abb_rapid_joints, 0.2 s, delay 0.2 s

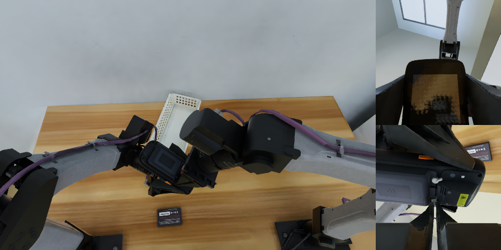R joints 68 92 88 -55 1 94, 121 60 227, 20 47 -86, -39 -77 -51, 2. L joints -32 91 42 -20 83 -114, 134 42 196, -49 -86 -11, 87 -49 -3, 75. Camera -47 72 742, 52 -7 -85, -8 -100 4
T_ROB_R: MoveAbsJ [68.0,92.4,88.5,-55.3,0.7,94.3], vmax, fine, tool0;
T_ROB_R: g_MoveTo 2.3;
T_ROB_L: MoveAbsJ [-32.3,90.9,42.3,-19.7,82.9,-113.6], vmax, fine, tool0;
T_ROB_L: g_MoveTo 74.9;

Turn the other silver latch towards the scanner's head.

T_ROB_R: MoveAbsJ [67.1,97.1,95.6,-60.4,-0.8,76.7], vmax, fine, tool0;
T_ROB_R: g_MoveTo 0.0;
T_ROB_L: MoveAbsJ [-32.3,90.9,42.3,-19.7,83.3,-113.6], vmax, fine, tool0;
T_ROB_L: g_MoveTo 33.8;
